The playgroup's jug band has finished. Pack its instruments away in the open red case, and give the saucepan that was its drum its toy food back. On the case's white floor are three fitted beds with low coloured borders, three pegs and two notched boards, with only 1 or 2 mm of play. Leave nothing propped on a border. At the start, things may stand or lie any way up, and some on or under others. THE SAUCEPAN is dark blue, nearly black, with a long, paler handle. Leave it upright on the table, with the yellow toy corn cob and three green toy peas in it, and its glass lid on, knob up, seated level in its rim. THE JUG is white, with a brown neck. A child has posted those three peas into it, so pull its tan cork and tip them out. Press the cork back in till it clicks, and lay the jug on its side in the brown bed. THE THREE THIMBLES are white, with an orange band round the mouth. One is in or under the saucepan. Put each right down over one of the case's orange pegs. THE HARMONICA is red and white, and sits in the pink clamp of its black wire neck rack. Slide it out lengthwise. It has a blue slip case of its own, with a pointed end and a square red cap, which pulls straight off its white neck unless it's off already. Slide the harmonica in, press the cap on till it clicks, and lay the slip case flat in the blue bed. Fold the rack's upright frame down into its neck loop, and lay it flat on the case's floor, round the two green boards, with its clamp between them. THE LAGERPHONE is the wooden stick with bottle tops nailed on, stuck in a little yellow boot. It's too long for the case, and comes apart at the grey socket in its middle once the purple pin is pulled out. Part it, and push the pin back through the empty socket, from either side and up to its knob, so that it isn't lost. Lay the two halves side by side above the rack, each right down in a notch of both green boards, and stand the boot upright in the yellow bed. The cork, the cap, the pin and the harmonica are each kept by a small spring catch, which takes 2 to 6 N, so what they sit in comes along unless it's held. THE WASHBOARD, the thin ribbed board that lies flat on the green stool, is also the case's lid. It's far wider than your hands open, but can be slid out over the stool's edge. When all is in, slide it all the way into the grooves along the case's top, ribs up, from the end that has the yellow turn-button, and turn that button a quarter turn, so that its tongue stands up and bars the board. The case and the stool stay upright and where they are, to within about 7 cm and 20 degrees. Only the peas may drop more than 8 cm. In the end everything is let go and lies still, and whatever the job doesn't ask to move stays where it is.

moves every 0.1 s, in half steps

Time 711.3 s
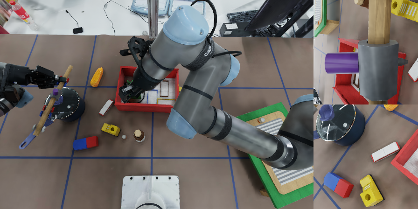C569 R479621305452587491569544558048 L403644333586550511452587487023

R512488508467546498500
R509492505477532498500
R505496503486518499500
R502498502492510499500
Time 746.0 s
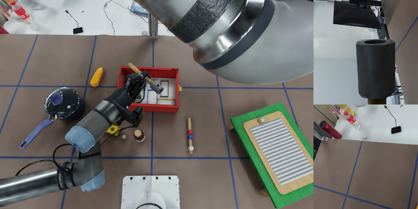C569 R422525358453585525588541525017 L492624330554521581491598480023

R494552503
R494552503
R496546503
R501548504
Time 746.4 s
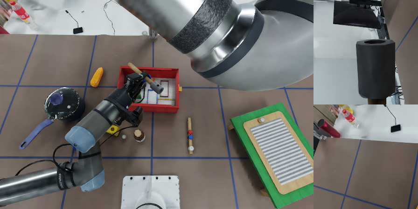C569 R421531358453585525588541525017 L492624330554521581491598480023

R505548503
R507550503
R507552503
R507552503
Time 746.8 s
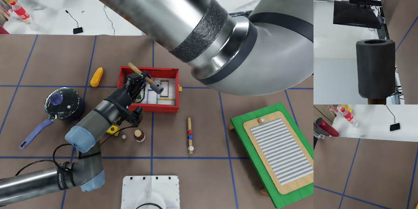C569 R421536358453585525588541525017 L492624330554521581491598480023

R507552503
R507542503
R509540503
R509536503
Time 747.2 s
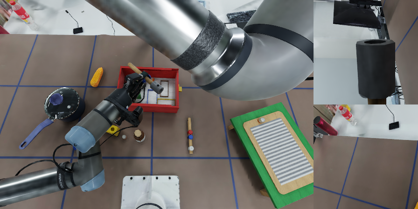C569 R421541358453585525588541525017 L492624330554521581491598480023

R509536503
R509534503
R509532503
R509530503
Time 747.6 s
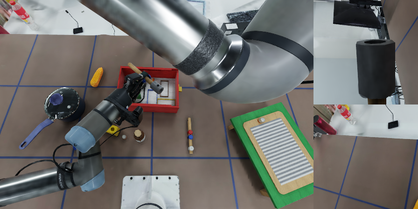C569 R422544358453585525588541525017 L492624330554521581491598480023

R508528501
R508526501
R508524501
R509522503
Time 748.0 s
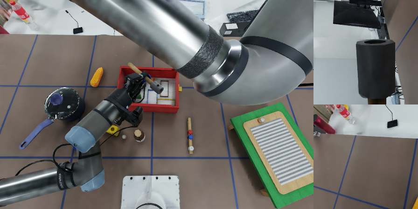C569 R423546358453585525588541525017 L492624330554521581491598480023

R507520503
R507518503
R507516503
R504516501
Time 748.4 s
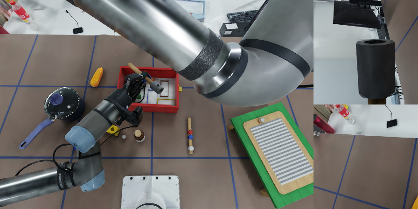C569 R423548358453585525588541525017 L492624330554521581491598480023

R504514501
R504514501
R504514501
R505514503
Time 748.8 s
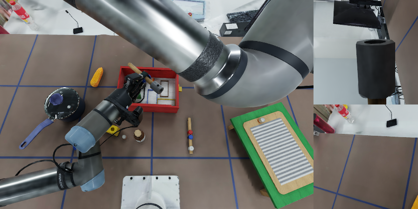C569 R423549358453585525588541525017 L492624330554521581491598480023

R507514503
R507514503
R506514501
R504514501
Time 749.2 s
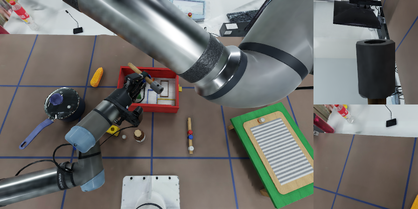C569 R424550358453585525588541525017 L492624330554521581491598480023

R504514501
R504514501
R505512503
R505510503
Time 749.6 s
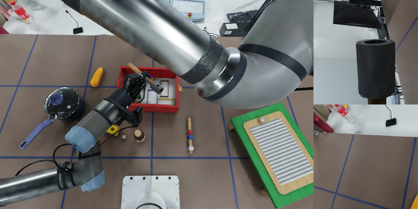C569 R424551358453585525588541525017 L492624330554521581491598480023

R505508503
R502506502
R502506502
R502504502
R502504502
hold
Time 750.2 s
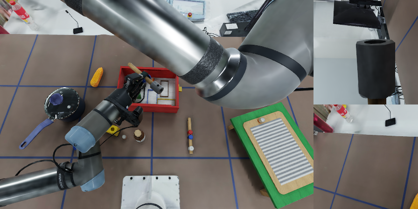C569 R424552358453585525588541525017 L492624330554521581491598480023

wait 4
R502502500
R511512496501494496490
R527530493500488490490
R549550487501480484490
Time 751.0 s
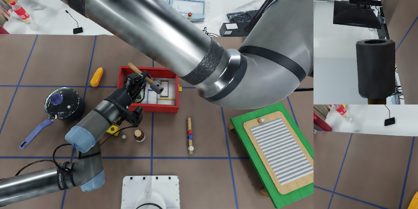C569 R426553358454585525588539527017 L492624330554521581491598480023

R570572481500472478490
R591590476501464471490
R612604468498456468490
R629616459498450466490
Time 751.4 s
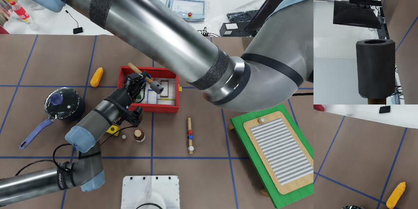C569 R435563355461590519587530539017 L492624330554521581491598480023

R645624450496444464490
R660626439492438465490
R671626431490434465490
R679624421486432466490
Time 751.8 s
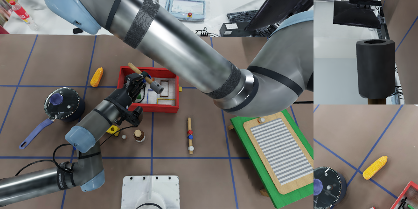C569 R454579348471596508578519559017 L492624330554521581491598480023

R686618414485432470490
R687608408481432473490
R684598404480434479490
R678588403478436481490
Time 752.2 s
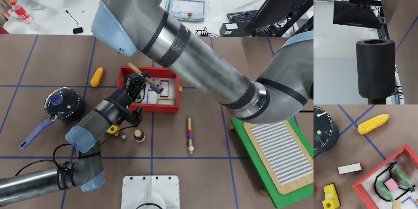C569 R475592337483598494561515578017 L492624330554521581491598480023

R668576403477440486490
R654566408478446490490
R639554414481452493490
R619542426481460495490
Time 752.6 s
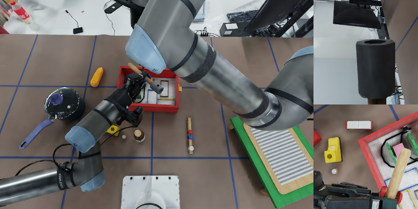C569 R492600327490598483544520588017 L492624330554521581491598480023

R597532438486468499490
R569522455490476500490
R546512472494486499490
R526506485496492501490
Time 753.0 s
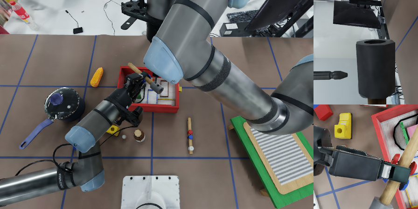C569 R503604320494597476532525592017 L492624330554521581491598480023

R515502493
R508500499
R504498501
R502498502
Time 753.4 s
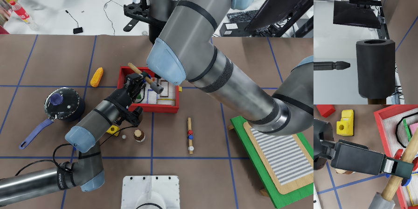C569 R505605319494597475531525592017 L492624330554521581491598480023

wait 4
R500502500500496500490
R502506500502492500490
R502508500502492500490
R500510498502494500490
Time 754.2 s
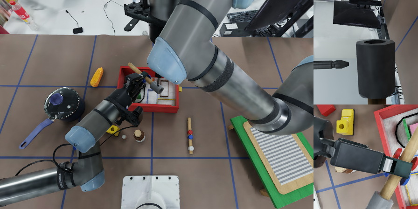C569 R505605319494597476529525592017 L492624330554521581491598480023

R499512496
R497512494
R497514494
R497516494
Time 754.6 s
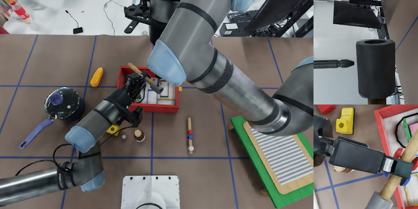C569 R505606319494597476528525593017 L492624330554521581491598480023

R497518492
R497520492
R496522491
R496524491
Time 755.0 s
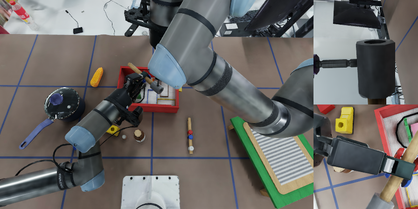C569 R505608319494597476528525593017 L492624330554521581491598480023

R496524491
R497522492
R497522492
R495520493
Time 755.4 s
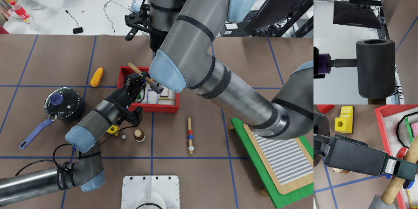C569 R505610318494597476528525593017 L492624330554521581491598480023

R495518493
R497514494
R497514494
R497514494
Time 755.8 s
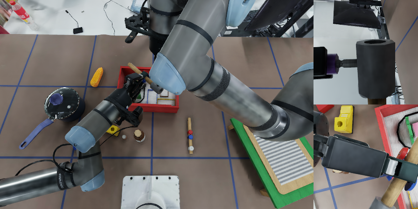C569 R505612318494597476528525593017 L492624330554521581491598480023

R497514494
R497512494
R497512494
R497510494
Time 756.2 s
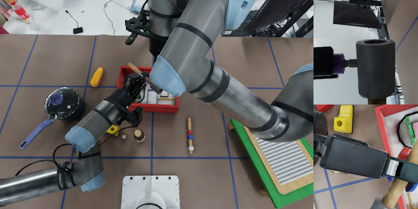C569 R505613318494597476528525593017 L492624330554521581491598480023

R497510494
R497510494
R497512494
R497510494
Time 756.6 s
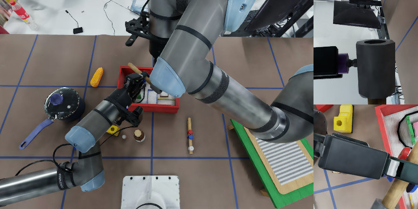C569 R505614317494597476528524593017 L492624330554521581491598480023

R497510494
R497510494
R497510494
R497508496
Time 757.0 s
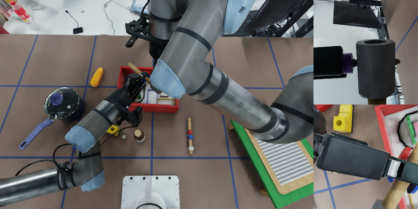C569 R505615317494597476528524593017 L492624330554521581491598480023

R497508496
R497508496
R497508496
R497506496
R497506496
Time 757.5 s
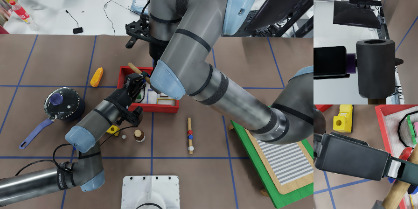C569 R504616317494597476528524593017 L492624330554521581491598480023

R497504496
R497504496
R497502496
hold
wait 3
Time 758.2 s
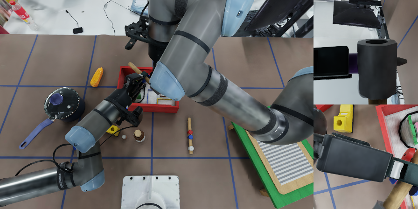C569 R504616316494597476528525593017 L492624330554521581491598480023

hold
R500500500500500500514
R500500502500500500514
R500498502500500500514
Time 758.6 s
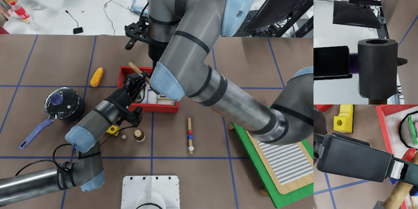C569 R504616316494597476528525593018 L492624330554521581491598480023

R502498502500500500514
R503486504500500500512
R503474508
R504462509
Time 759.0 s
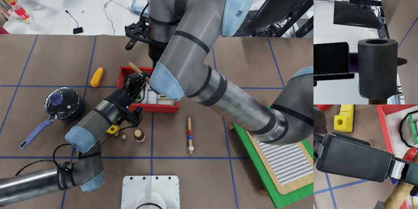C569 R504616316495597476528525593031 L492624330554521581491598480023

R502452514
R503448516
R503446516
R503446516
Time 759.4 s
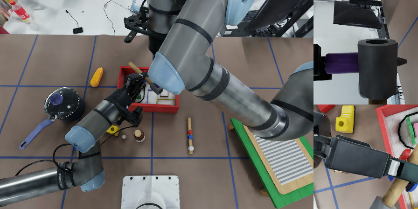C569 R504610318495597476528525593030 L492624330554521581491598480023

R502452514
R502464512
R501474508
R501484506
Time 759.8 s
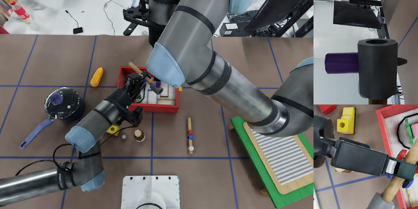C569 R505607319495597476528525593030 L492624330554521581491598480023

R501490506
R501492504
R501492504
R501494504
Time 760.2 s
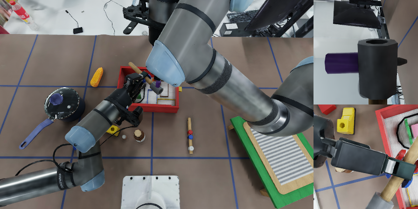C569 R505606319495597476528525593030 L492624330554521581491598480023

R500496502
hold
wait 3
R504504499500496500500
R511510496502486502500
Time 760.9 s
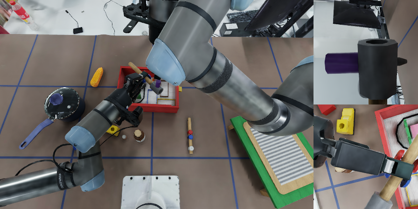C569 R505605319494597476528525593030 L492624330554521581491598480023

R523522492505472503500
R539538489507454507500
R554552482510438508500
R563562477512422510500
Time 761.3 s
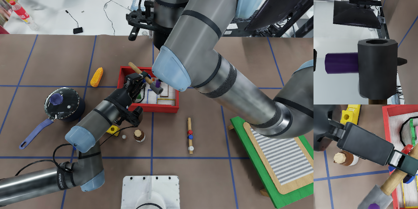C569 R509608318496597478511522597030 L492624330554521581491598480023

R572566473512412512500
R578566470512406512500
R580564470512404512500
R576558468512408510500
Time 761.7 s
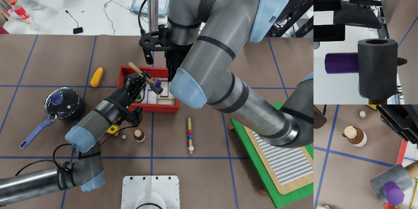C569 R518616315498598482473517595030 L492624330554521581491598480023

R570552471512416508500
R558542473509430506500
R545532480507446505500
R530522485505464503500
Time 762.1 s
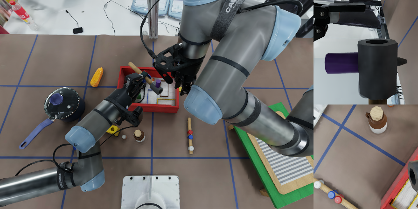C569 R525621313500599486446511583030 L492624330554521581491598480023

R519514491502480502500
R509510494500490500500
R505508495
R501506496
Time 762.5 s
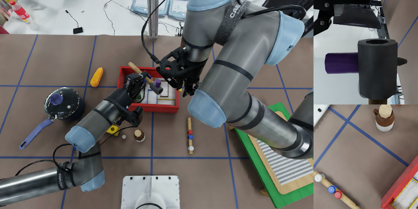C569 R526621312500599487440510580030 L492624330554521581491598480023

R501506496
R502504498
R502504498
hold
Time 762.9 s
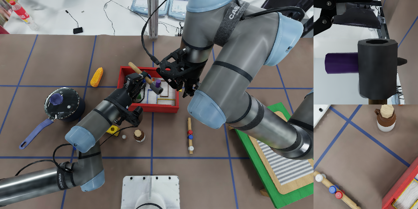C569 R526622311500599487440511579030 L492624330554521581491598480023

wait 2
R502508502502496500500
R507536503502484502500
R517576505505466503500
R529622503507446505500
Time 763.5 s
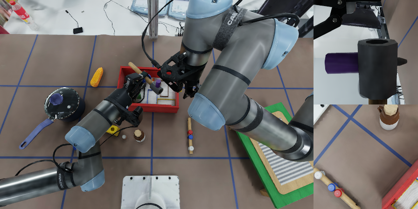C569 R527625311501599487437511577030 L492624330554521581491598480023

R543664501509428506500
R557696492511414506500
R572716481514404508500
R582720471514400508500
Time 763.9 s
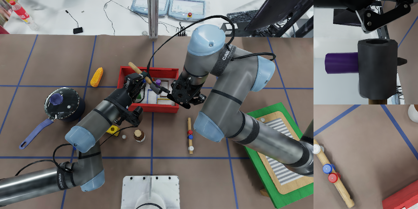C569 R534648311502600492414505551030 L492624330554521581491598480023

R589710462514400508500
R588688458511408506500
R580656459511422504500
R563616466509440503500
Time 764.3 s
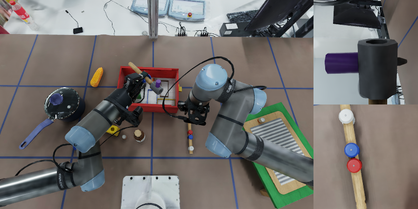C569 R544672306501600498401501515030 L492624330554521581491598480023

R543574478507462503500
R524542488504478501500
R511520494502488502500
R504508497500494502500
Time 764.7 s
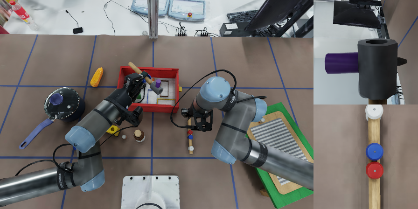C569 R548678304501600500400501502030 L492624330554521581491598480023

hold
hold
hold
hold
